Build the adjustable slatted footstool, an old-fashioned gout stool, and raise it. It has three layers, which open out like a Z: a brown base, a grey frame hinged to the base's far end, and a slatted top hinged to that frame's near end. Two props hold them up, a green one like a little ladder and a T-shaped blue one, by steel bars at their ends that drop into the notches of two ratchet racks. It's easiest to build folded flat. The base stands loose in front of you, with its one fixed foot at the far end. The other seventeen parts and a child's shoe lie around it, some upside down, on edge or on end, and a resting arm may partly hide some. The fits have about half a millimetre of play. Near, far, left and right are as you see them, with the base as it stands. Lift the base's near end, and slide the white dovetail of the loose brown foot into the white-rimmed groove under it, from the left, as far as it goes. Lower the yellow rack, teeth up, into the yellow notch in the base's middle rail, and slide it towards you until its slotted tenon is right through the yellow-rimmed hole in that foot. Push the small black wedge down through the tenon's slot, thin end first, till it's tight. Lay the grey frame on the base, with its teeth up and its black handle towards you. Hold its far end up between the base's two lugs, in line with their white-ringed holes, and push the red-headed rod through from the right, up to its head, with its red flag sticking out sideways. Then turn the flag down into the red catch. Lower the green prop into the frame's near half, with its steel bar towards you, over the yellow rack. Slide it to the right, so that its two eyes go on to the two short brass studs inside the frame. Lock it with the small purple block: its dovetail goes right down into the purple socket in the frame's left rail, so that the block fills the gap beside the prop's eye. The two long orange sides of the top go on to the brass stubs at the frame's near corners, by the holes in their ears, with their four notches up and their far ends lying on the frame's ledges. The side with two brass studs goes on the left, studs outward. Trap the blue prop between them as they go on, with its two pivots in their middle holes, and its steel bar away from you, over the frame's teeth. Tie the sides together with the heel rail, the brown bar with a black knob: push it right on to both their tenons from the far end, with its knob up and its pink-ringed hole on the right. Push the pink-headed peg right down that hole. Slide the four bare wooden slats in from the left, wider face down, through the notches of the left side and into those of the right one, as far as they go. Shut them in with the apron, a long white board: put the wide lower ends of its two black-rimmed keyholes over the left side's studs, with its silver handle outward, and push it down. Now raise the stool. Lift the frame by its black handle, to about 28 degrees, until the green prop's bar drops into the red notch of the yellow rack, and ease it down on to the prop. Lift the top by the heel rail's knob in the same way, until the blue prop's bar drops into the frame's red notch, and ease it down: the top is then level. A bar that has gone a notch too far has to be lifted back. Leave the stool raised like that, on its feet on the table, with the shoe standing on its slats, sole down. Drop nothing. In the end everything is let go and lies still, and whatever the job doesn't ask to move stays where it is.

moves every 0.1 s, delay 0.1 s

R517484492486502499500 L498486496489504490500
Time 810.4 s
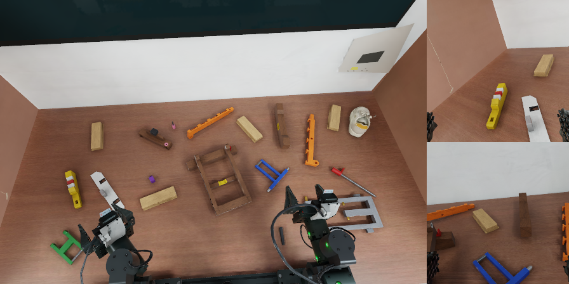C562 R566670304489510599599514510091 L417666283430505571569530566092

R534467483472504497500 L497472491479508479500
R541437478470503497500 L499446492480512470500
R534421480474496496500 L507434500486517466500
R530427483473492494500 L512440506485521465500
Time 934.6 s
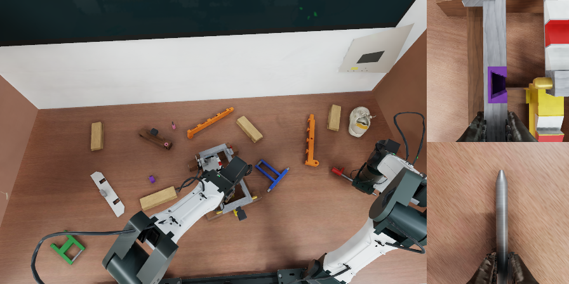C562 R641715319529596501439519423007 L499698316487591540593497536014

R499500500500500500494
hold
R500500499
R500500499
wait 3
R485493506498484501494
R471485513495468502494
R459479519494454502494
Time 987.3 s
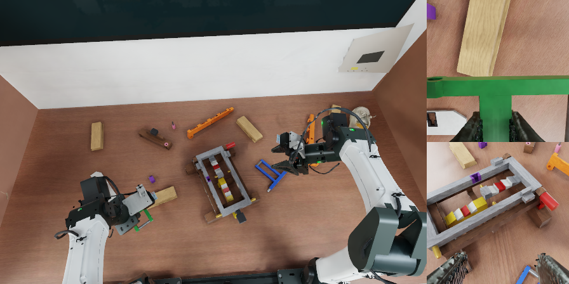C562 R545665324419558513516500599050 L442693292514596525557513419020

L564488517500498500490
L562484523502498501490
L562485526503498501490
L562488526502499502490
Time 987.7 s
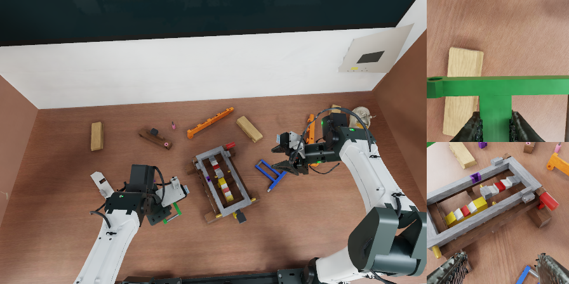C562 R545665324419558513516500599050 L465689298516596524550513414020

L562489526502499502490
L563489528503500502490
L563491527503501502490
L564493527503502502490
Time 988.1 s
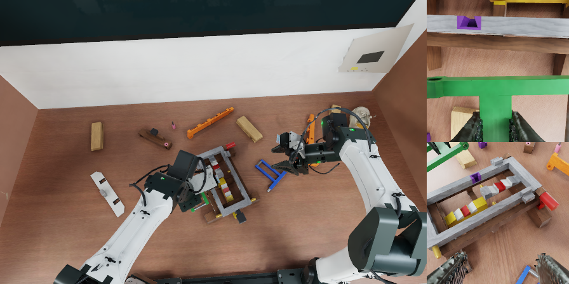C562 R545665324419558513516500599050 L488686306516596524544515412020

L559500524503502502490
L553506521503502502490
L531521514
L513531510
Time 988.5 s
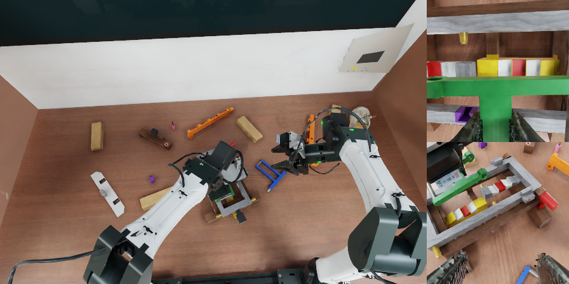C562 R545665324419558513516500599050 L508687313517595525539517409020

L500525505501498502490
L494519497498498504490
L495513497499499503490
L496510497
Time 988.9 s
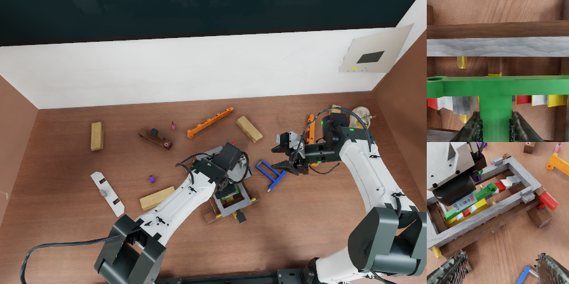C562 R545665324419558513516500599050 L509691315516595527540519410020

L496510497
L496509497
L497507498
L499505499
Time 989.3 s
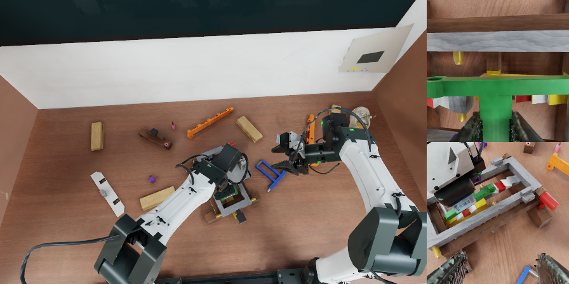C562 R545665324419558513516500599050 L507693314515595527540519410020

L500503500
L500502499
hold
hold
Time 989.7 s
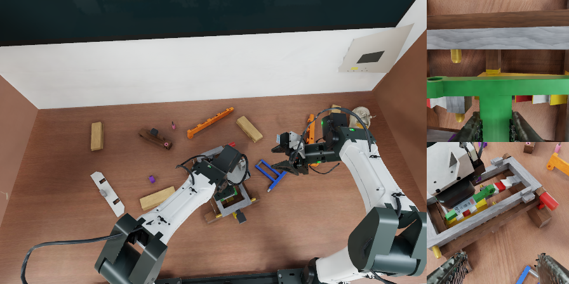C562 R545665324419558513516500599050 L507693314514595527540519410020

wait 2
L501504500
L501508500
L500511500
L500512499
